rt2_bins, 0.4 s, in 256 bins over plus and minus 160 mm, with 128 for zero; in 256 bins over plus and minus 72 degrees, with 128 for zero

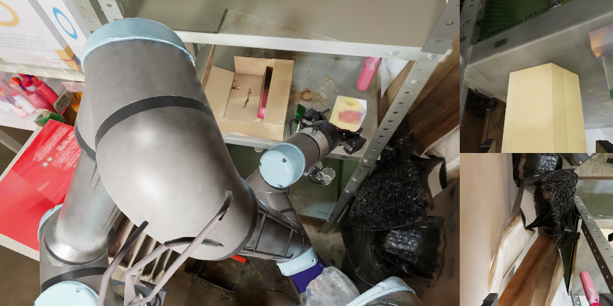R 375 -373 421, 47 0 -88, 1 100 0, 88. L 548 -130 84, 75 -45 -49, 51 86 -1, 88. Camera 66 -5 744, 46 19 -87, 21 -97 -10

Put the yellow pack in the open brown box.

0 128 128 128 128 128 128 0 131 127 125 128 128 128 0
